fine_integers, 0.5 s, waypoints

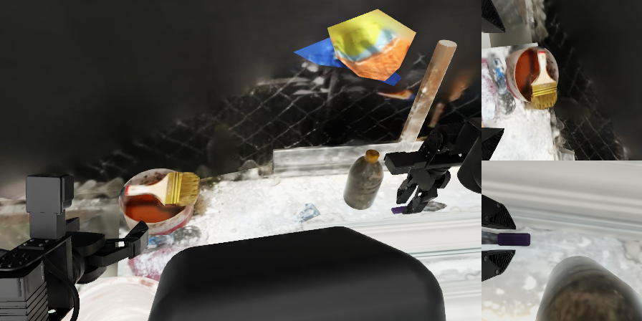R 528 -428 23, 3 11 -99, 100 9 4, 28. L 373 226 269, 81 -12 -58, -16 -99 -2, 108. Camera 6 19 771, 70 -3 -71, -8 -100 -4
52838,-42830,2333,-20802,-22816,-1507,2776,37325,22647,26942,27306,-2335,14145,10800

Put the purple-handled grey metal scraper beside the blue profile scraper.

52923,-42881,2075,-20787,-22778,-1458,2701,37325,22647,26942,27306,-2335,14145,10800
